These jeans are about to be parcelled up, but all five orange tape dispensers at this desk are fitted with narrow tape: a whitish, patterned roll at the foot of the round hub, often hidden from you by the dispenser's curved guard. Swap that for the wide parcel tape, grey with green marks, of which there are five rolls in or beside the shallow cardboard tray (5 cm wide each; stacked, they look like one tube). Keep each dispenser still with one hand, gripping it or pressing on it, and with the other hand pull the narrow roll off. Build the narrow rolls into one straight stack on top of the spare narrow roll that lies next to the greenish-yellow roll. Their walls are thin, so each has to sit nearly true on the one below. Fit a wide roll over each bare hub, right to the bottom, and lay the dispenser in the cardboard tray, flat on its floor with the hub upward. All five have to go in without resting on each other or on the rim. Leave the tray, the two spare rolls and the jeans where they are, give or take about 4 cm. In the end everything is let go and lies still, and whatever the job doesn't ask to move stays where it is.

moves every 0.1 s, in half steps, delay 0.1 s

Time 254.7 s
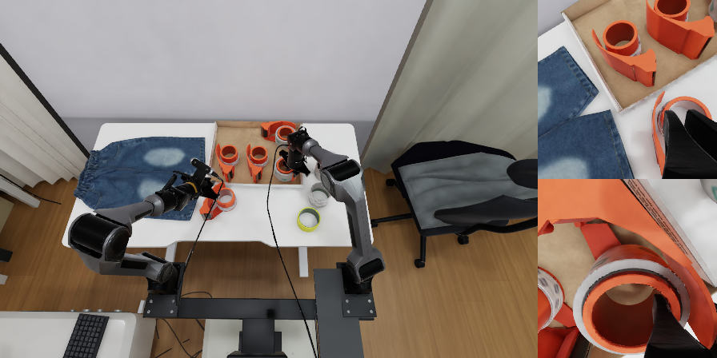C562 R525751390500600499571499430026 L449726368526574562585512449012

R500528500
R501518498
R501514498
R501514498
R501514498
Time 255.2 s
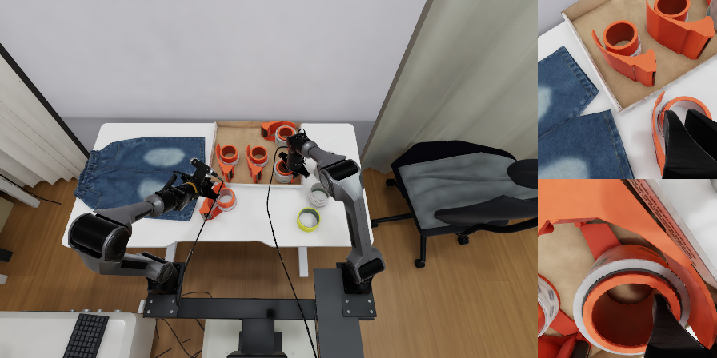C562 R524754390500600499571499430026 L449726368526574562585512449012

R501512496500502500521
R501510496500502500521
R501504498500500500516
R501504496
R502504494
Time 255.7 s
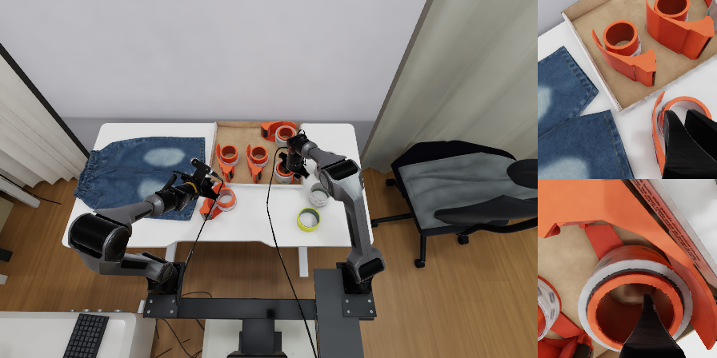C562 R524755391499600500571501430046 L449726368526574562585512449012

R502502494
R501502496
L509498516497500501518
L519496535495502502518
R501498498 L543496573492504505509
